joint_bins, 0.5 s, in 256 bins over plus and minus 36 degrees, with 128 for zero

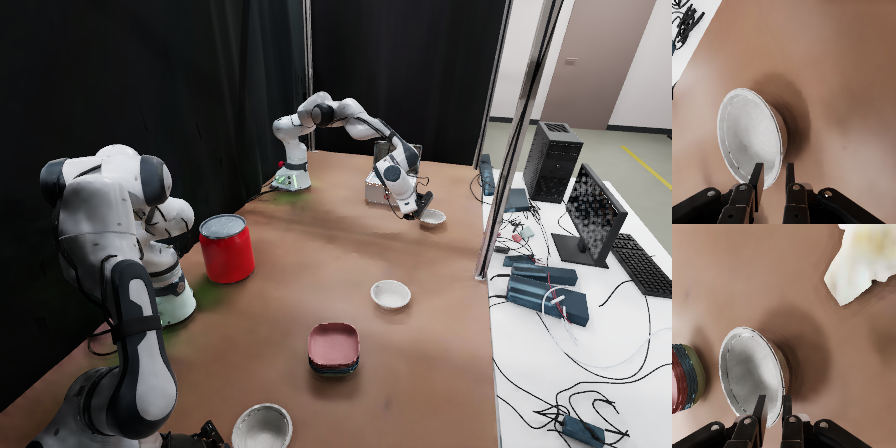R joints -47 32 -8 -107 44 111 -52, 436 -885 89, 31 56 -77, -37 -67 -64, 17. L joints -29 55 -8 -70 50 111 -29, 708 262 87, 30 56 -77, -37 -67 -64, 21. Camera 782 -1179 875, -27 82 -51, 95 31 0

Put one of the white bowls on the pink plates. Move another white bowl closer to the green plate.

134 138 134 121 139 147 120 65 133 146 132 140 131 138 130 63
